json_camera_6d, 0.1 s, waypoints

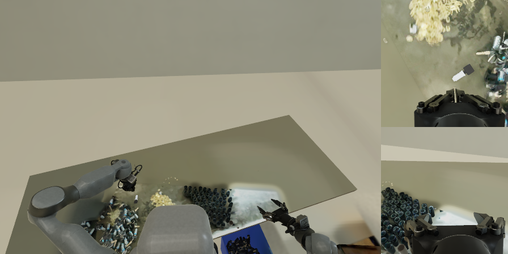R 389 399 974, -33 -16 93, 91 -31 27, 89. L -368 412 1205, 1 67 74, -53 64 -56, 6. Camera 1236, -1 -67 -75
{"right": {"position": [0.389, 0.399, 0.974], "rotation": [-0.239, -0.938, -0.249, 0.913, -0.305, 0.272], "gripper": 0.089}, "left": {"position": [-0.368, 0.412, 1.205], "rotation": [0.850, 0.384, -0.361, -0.527, 0.638, -0.562], "gripper": 0.006}}

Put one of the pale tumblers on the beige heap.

{"right": {"position": [0.389, 0.399, 0.974], "rotation": [-0.239, -0.938, -0.249, 0.913, -0.305, 0.272], "gripper": 0.089}, "left": {"position": [-0.382, 0.421, 1.193], "rotation": [0.853, 0.381, -0.357, -0.522, 0.640, -0.564], "gripper": 0.001}}
